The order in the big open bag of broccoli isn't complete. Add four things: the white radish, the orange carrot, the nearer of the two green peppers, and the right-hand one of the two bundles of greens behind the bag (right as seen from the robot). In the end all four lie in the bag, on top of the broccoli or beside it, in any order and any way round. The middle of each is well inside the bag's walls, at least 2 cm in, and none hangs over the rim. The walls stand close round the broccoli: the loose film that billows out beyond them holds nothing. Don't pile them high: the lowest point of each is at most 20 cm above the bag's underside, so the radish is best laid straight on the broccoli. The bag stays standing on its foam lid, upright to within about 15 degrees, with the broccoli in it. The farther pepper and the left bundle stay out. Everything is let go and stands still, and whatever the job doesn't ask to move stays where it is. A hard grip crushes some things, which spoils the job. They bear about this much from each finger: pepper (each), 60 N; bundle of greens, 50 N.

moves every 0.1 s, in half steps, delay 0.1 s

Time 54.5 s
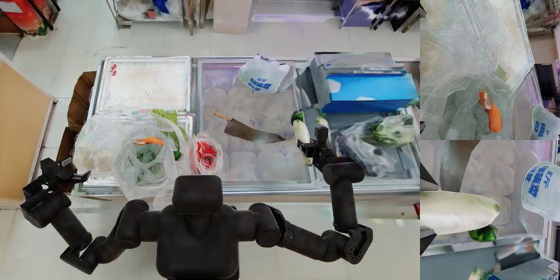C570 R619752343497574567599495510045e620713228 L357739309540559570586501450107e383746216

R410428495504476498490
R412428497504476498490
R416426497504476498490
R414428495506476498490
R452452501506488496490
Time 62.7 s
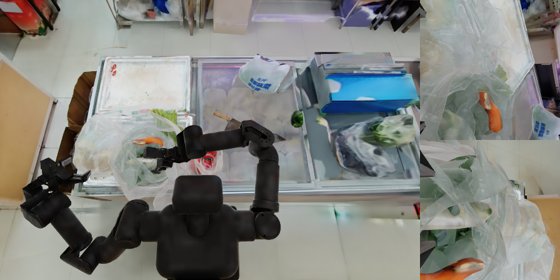C570 R434749314431573503500496600075e552697319 L357739309540559570586501450107e383746216

R585422541502514498508
R589426543502514498510
R589426543502514498506
R587426541500514498507
R586424539500512498505
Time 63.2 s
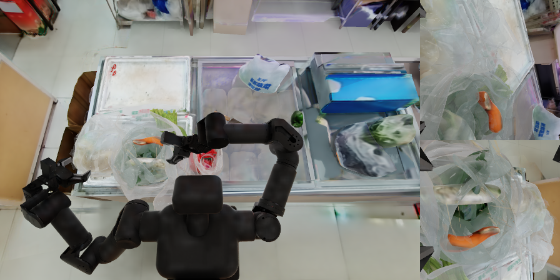C570 R456732323434575510512498599087e571686315 L357739309540559570586501450107e383746216

R586424539500512498507
R586424539500514498505
R587424541500514498507
R589424541500514498505
R589424541500514498507
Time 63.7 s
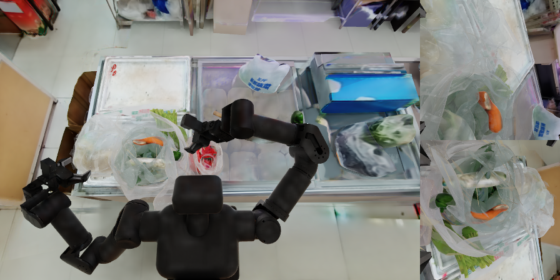C570 R476716331438577514521499598095e585677307 L357739309540559570586501450107e383746216

R586424539500514498505
R586424539500514498508
R587424541500514498505
R552452525500508500500e516470471
R515478509e509480483
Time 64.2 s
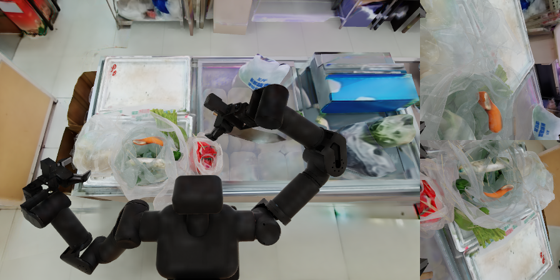C570 R499698341442579519532501595105e594670298 L357739309540559570586501450107e383746216

hold
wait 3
L498498502e498498500
L496496508e490492501
L491490519500500502500e482480501
L488484527e472470502
